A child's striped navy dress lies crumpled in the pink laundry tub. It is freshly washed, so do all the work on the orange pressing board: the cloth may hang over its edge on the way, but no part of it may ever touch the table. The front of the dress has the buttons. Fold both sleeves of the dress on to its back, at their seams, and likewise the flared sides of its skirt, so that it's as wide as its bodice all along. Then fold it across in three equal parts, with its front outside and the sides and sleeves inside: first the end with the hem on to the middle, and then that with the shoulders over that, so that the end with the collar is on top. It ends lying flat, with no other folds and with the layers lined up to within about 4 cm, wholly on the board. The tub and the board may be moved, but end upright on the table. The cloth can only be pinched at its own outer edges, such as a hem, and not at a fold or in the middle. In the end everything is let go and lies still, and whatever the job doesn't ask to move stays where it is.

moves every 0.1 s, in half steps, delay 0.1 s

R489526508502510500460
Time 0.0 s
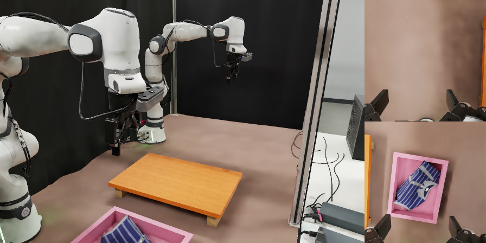C519 R460582422495600504468502405089e353526464 L571579641497600503450501414088e470527697

R479554517504520503460
R468576525504528503460
R470566526504524501460
R465566531504526499462
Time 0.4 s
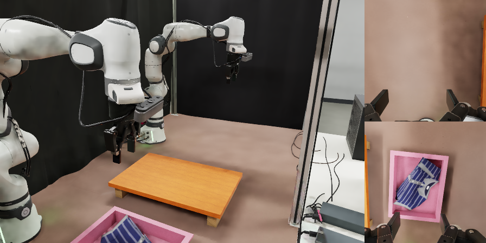C519 R458589423493600506461502408060e352526464 L571579641497600503450501414088e470527697

R462566535504530499473
R458574538504534499483
R463560531504528499493
R461564532504528499500
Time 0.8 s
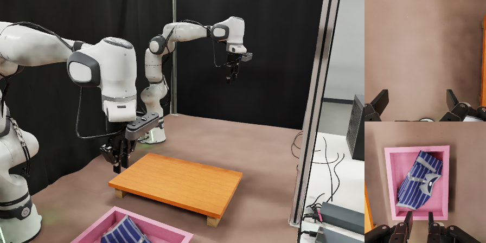C519 R454600427492599509449503414027e348526466 L571579641497600503450501414088e470527697

R461566532504530499500
R458576536504534499500
R465560529502528498500
R463562531502528498500
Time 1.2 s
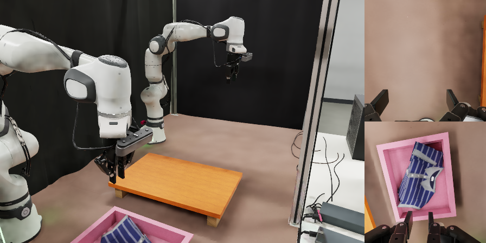C519 R450610431492599512438504422027e345525468 L571579641497600503450501414088e470527697

R463564531502530498500
R458574534504534499500
R464558527502528498500
R464562527502530500500
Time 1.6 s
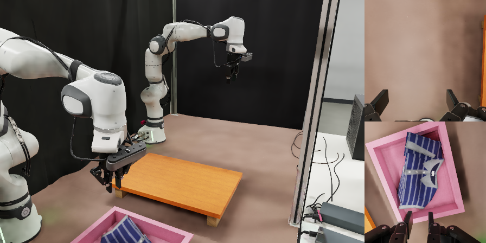C519 R446621435492599514428504430027e342525469 L571579641497600503450501414088e470527697

R463564529502532500500
R461572532504534501500
R466558525502528500500
R464560525502530500500
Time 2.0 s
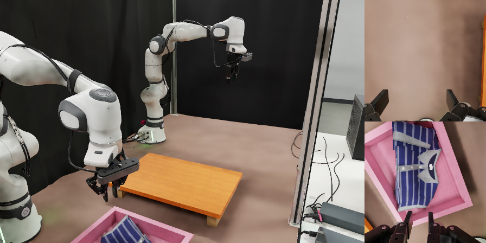C519 R441632438492598517420504441027e341525470 L571579641497600503450501414088e470527697

R464562527502532502500
R461570530502534502500
R468556525502528502500
R468558525502528502500
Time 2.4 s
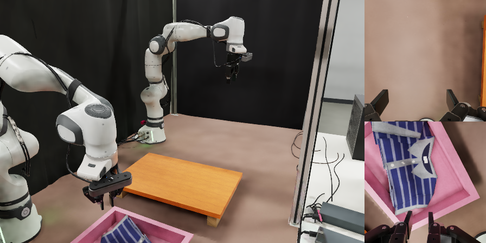C519 R436642442492598520412502452027e341525471 L571579641497600503450501414088e470527697

R468562525502532502500
R465570527502534502500
R470560522502528502500
R475554520502526502500
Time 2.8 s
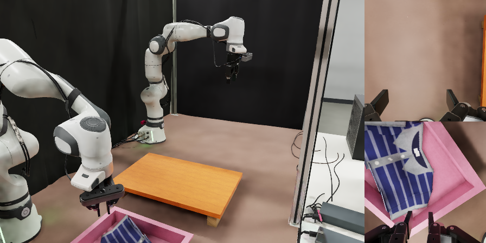C519 R432652446493597522407501464027e341525471 L571579641497600503450501414088e470527697

R479546515502522502500
R484542514502522502500
R486536512502518500500
R490532511502516500500
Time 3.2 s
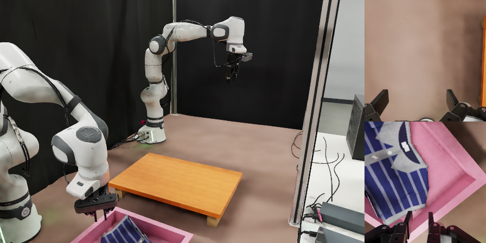C519 R428659448493597523404500473027e342525471 L571579641497600503450501414088e470527697

R493524509502514500500
R493520509500514500500
R495518507500512500500
R495518507500512500500
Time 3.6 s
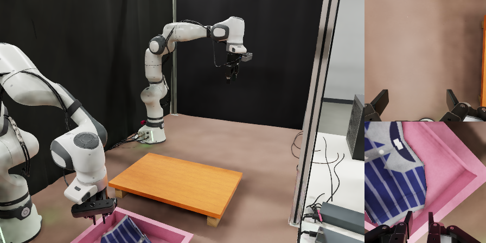C519 R427663449494597524402499478027e343525470 L571579641497600503450501414088e470527697

R495518507500512500500
R497514508500510500500
R499508506500508500500
R501502504
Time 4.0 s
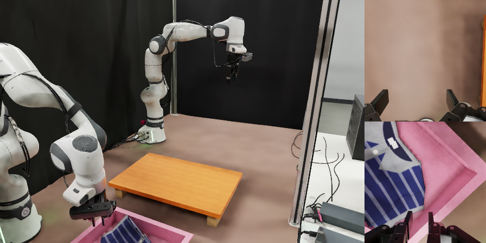C519 R426666450494597524402499481027e344525470 L571579641497600503450501414088e470527697

hold
hold
hold
hold
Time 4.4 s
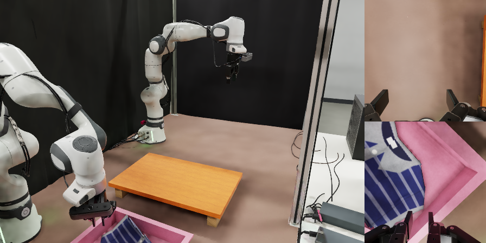C519 R426666450494597525402499482027e344525470 L571579641497600503450501414088e470527697

hold
hold
hold
hold
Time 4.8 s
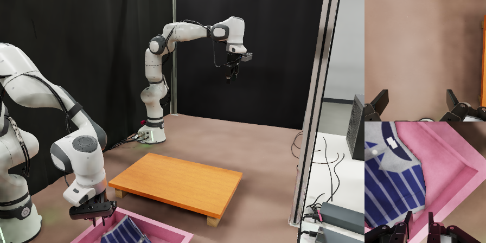C519 R426666450495597525401499484027e345525470 L571579641497600503450501414088e470527697

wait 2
R495528505502500500500
R493558509502502498500
R492576511504504499500
R494588513
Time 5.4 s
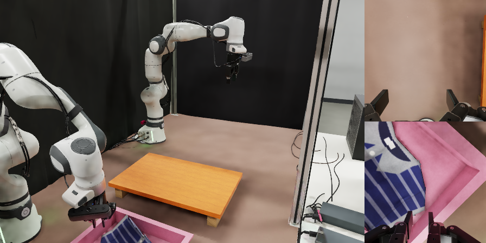C519 R425669451496597525401500486027e346526469 L571579641497600503450501414088e470527697

R498588514
R502580512504498501500
R504558511
R507548509
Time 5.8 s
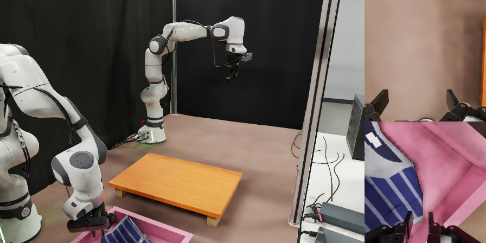C519 R424680452497597526401500489027e355527465 L571579641497600503450501414088e470527697

R511540508502494498500
R513536508502494498500
R513532506502494498500
R513530506504494501500
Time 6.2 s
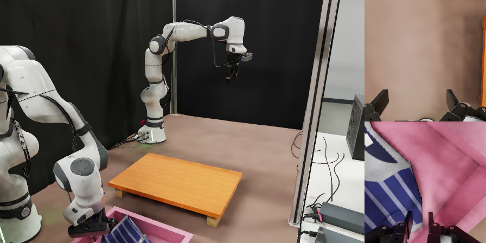C519 R424685453497597526401500490027e360528463 L571579641497600503450501414088e470527697

R516528504504494501500
R517524505502492500500
R517526505502492498500
R515526506502494498500
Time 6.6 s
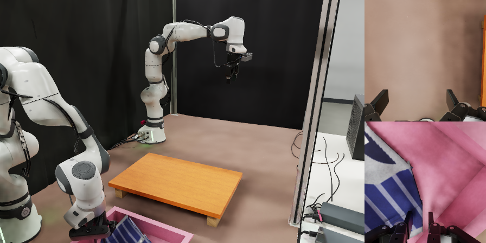C519 R424688453497597526401500490027e364529461 L571579641497600503450501414088e470527697

R513524506502494498500
R514518504502494500500
R509516505504494501500
R507514505504494501500
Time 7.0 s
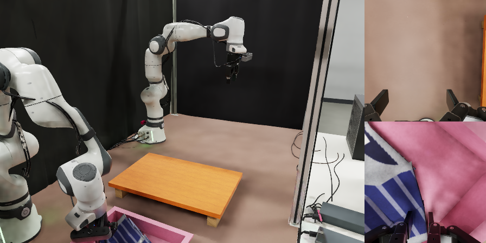C519 R425690453498597526401500490027e366530460 L571579641497600503450501414088e470527697

R507512505504494501500
R505512505502492500500
R505510505502494500500
R504508503
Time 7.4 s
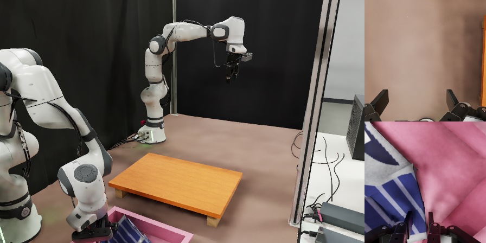C519 R426690453497596526401500488027e367530460 L571579641497600503450501414088e470527697

R500508500
R496506497
R494506497
R492506499
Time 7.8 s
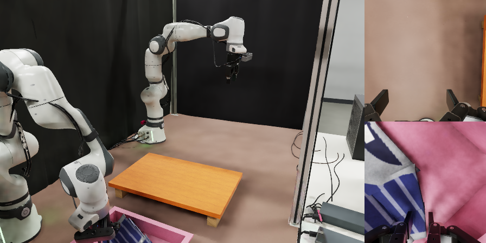C519 R427691453498596526401501487027e368530459 L571579641497600503450501414088e470527697

R492506501
R491506503
R491506503
R492506501
R492506501
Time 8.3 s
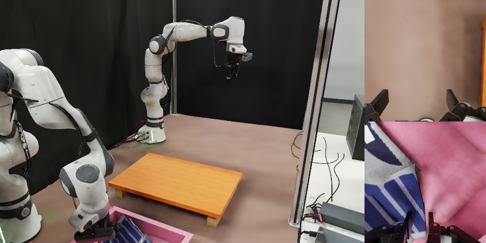C519 R427691453498596526401501487027e368530459 L571579641497600503450501414088e470527697

R490506500
R490500500
R488494500
R488494500
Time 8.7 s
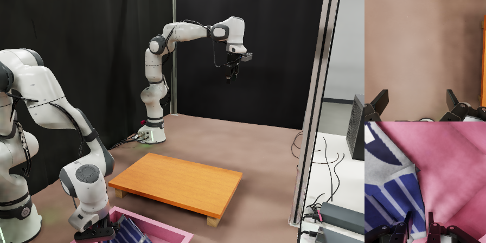C519 R427691453498596526401501487027e368530459 L571579641497600503450501414088e470527697

R488494500
R490496502
R490496502
R490496502
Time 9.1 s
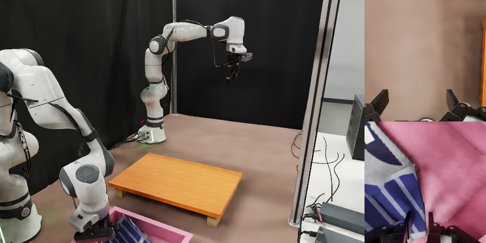C519 R427691453498596526401501487027e368530459 L571579641497600503450501414088e470527697

R490496502
R490496502
R490498502
R490498502
R490498502
R490498502502500502473
R490498502502500502473
R490498502502500502476
R486500502501500504486
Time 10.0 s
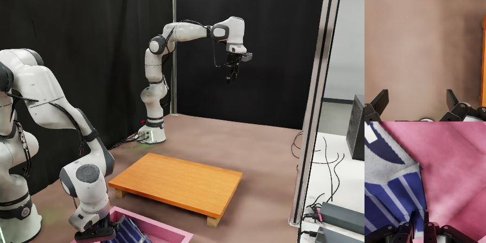C519 R428690453498596526401502487013e368530459 L571579641497600503450501414088e470527697

R486500502501500504488
R486500502501500504488
R488500502500500502488
R490500502
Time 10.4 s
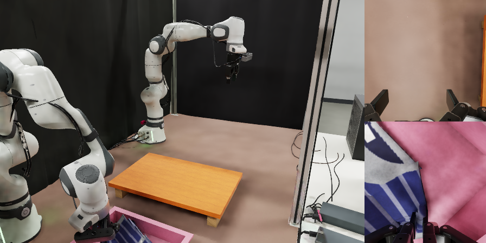C519 R427690453498596527401501487012e368530459 L571579641497600503450501414088e470527697

R490498502
R490498502
R490498502
R490498502
R490498502
R490498500
R490498500
R490498500
R490498500
R490498500
R490498500
R490498500
R490498500
R490498500
R490498500
R490498500
R498470498500496502490 L480496487494504499482
R505442493498492500490 L460492474490508498482
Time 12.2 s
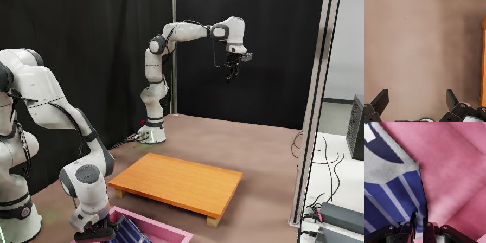C519 R427690453497596527401501487012e367530459 L571579641497600503450501414087e470527697

R514414488496488497490 L441488461484512498484
R520412487497492495490 L444490467486512496494
R524398486495490495490 L436490468485514494500
R523390483493488495490 L432492467483514493500
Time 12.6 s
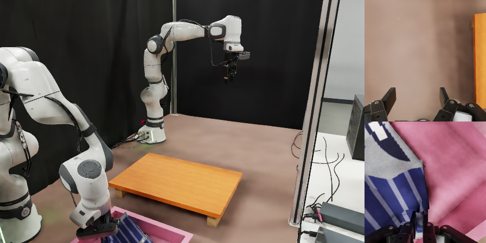C519 R428684453496596528402502480012e363529461 L566577636498600498446497416070e467527698

R523386481492486497490 L427494464483514495500
R525378480490478497490 L423494462481516493500
R524376477490472497490 L421494462481516493500
R520390477490474497490 L430496467483514493500
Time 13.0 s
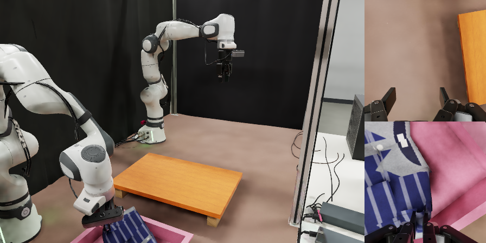C519 R432671452495596526405503470012e354526465 L558575630499600491441492420070e459525700

R518392474489468494490 L430496469483514493500
R518392472489464494490 L430496467481514491500
R514404474488466496490 L438498470483512491500
R516398474488464496490 L434498470483512491500
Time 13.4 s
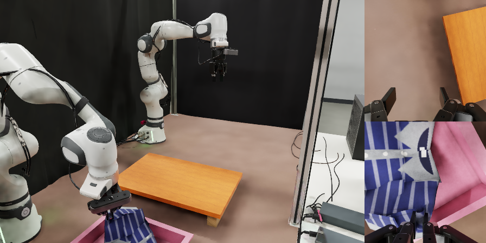C519 R436658450493597523411504455012e347526468 L549573624501599483435488425070e452525704

R516394474488462496490 L430496467483512491500
R516402476488466496490 L438498470485512494500
R518398476488464496490 L434496470483512493500
R518394476488460496490 L432496467481514493500
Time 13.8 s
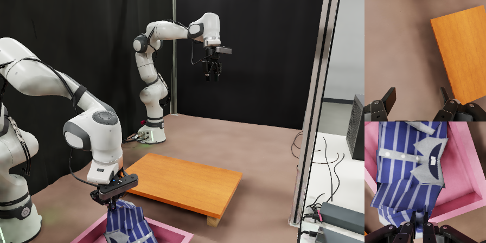C519 R439647448492598519420505440012e343525470 L541571619503597476431485429070e445525707

R515404478488464496490 L440496471483512493500
R515398478488464496490 L436496470483512491500
R515394478486460496490 L432494467483512491500
R513404480488466496490 L440496471483512491500
